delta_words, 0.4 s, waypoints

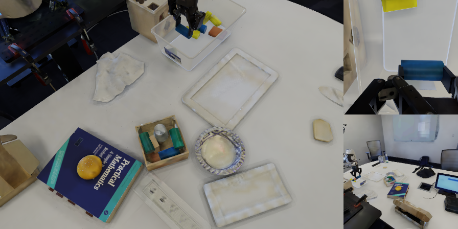R 44 563 626, -2 100 0, 74 2 -67, 56. Camera 684, 0 89 45, 100 0 0

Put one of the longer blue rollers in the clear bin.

R right 1 down 81 near 6 tipaway 1 cw 2 close 40
